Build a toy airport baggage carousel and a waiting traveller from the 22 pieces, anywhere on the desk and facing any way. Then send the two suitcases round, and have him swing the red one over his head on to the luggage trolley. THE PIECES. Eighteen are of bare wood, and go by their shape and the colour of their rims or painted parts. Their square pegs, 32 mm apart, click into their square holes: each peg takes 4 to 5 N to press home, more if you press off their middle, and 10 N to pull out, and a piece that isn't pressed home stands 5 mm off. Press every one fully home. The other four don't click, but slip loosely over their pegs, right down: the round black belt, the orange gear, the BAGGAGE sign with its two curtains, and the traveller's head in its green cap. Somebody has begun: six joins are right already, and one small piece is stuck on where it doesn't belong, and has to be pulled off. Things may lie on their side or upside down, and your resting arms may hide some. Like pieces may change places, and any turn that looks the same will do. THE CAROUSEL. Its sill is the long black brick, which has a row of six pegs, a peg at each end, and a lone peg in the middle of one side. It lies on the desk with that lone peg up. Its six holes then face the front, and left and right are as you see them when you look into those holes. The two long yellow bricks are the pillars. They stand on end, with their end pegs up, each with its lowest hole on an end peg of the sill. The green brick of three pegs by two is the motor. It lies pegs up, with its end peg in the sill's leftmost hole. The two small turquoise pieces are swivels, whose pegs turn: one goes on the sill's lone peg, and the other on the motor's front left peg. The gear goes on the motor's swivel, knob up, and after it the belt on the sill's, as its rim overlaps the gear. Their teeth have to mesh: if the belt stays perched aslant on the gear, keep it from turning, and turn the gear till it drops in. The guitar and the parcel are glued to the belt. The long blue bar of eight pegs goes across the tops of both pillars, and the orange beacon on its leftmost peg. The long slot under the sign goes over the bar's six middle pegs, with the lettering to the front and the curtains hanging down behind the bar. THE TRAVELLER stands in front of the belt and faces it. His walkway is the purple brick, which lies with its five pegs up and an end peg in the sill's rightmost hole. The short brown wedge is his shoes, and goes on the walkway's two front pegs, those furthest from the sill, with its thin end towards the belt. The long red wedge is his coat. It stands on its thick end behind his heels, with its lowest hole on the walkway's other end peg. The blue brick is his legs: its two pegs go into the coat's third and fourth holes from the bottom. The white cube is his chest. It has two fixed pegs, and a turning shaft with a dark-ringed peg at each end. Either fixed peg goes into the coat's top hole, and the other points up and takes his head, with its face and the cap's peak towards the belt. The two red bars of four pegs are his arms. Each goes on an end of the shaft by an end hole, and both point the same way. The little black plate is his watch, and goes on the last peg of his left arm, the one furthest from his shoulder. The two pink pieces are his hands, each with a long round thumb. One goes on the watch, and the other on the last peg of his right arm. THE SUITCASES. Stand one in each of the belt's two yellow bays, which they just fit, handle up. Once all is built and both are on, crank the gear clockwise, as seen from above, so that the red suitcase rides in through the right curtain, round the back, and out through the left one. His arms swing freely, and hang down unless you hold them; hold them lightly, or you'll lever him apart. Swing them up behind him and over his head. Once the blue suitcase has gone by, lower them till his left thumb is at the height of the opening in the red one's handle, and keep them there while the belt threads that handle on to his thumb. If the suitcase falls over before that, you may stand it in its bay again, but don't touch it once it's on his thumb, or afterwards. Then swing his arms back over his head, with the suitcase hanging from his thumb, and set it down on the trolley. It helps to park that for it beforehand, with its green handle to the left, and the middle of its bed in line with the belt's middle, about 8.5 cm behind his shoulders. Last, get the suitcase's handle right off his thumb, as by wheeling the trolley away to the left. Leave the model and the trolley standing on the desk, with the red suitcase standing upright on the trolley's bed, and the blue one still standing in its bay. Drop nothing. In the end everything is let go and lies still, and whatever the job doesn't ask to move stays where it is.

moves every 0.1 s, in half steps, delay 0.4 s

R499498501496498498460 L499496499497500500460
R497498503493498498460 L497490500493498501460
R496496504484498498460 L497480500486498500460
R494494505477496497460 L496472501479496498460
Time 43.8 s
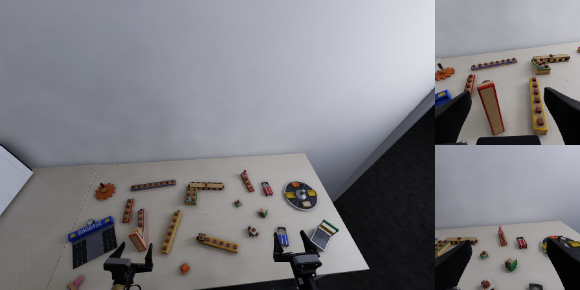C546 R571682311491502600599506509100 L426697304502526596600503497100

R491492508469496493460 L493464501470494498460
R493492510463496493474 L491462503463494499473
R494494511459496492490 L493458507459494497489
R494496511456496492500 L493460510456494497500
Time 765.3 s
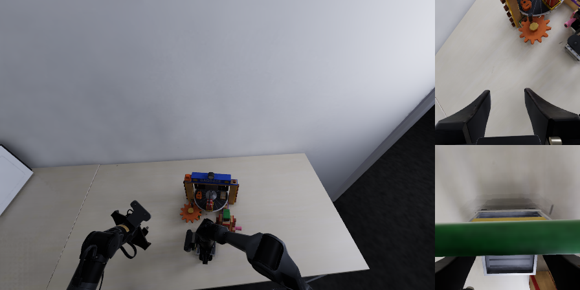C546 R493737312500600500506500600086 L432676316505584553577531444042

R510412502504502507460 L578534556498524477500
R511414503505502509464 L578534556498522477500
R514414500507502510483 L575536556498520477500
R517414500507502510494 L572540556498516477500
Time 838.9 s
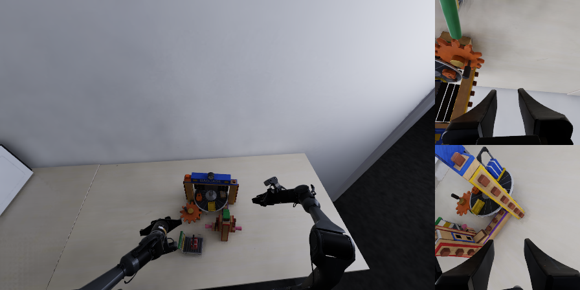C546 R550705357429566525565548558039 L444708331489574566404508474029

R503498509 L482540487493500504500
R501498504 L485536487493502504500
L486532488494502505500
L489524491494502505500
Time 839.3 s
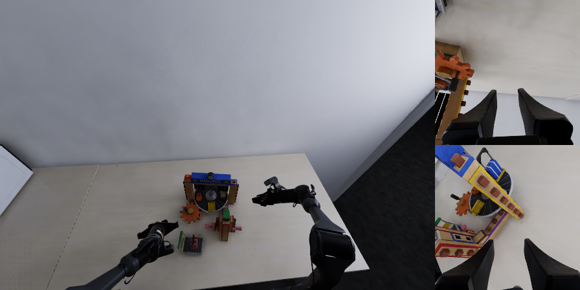C546 R550705358430566526566547558039 L441714330489575565404509474029

L489522491494500505500
L489522491494500505500
L486526488494500505500
L486526488493500504500
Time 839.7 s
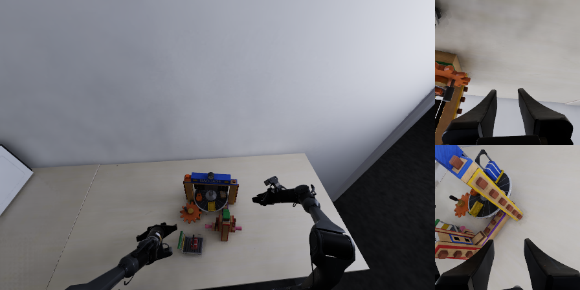C546 R550705358430566526566547558039 L440718329491576564404510474029

L488522490496500504500
L490516493496502504500
L492514494497500506500
L493512496496500507500
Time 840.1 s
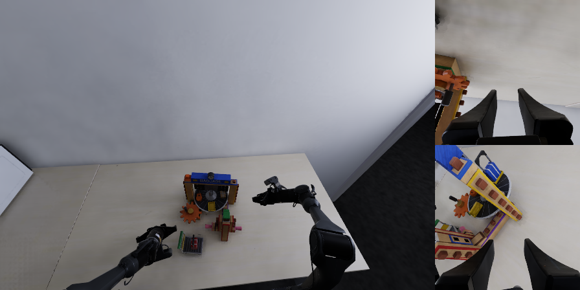C546 R550704358430566527567547558039 L439719328491577563404510474029

L493512496496500507500
L490512495496500507500
L490510495496500507500
L490510495496500507500
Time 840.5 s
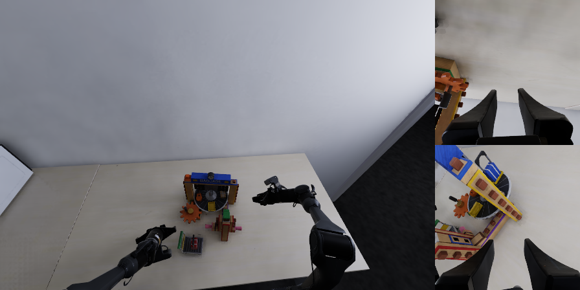C546 R550704358430566527567547558039 L439720328491577563404511474029

L493510496497500506500
L493510496497500506500
L493510496497500506500
L493510496497500506500
L493510496497500506500
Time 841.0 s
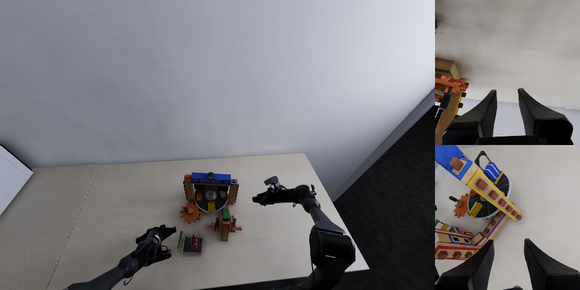C546 R550704358430566527567547558039 L439720328491577563404510475029

L492510494497500506500
L490510495497500506500
L490510495496500507500
L493510496496500507500
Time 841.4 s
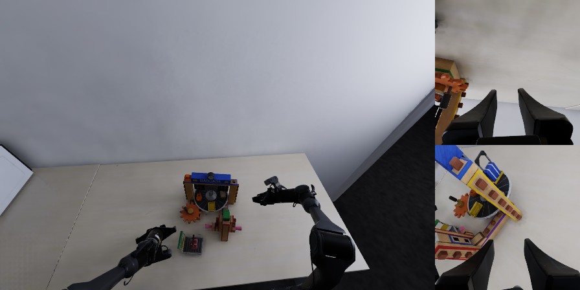C546 R550704358430566527567547558039 L439720328491577563404510474029

L493510496497502506500
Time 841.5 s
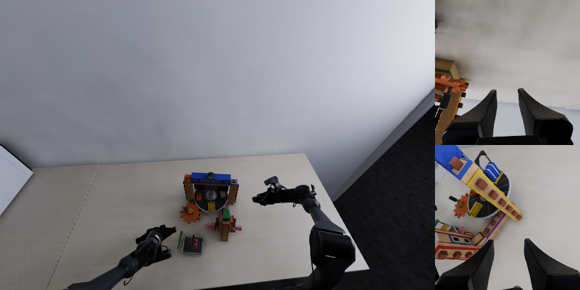C546 R550704358430566527567547558039 L439720328491577563404510474029

done
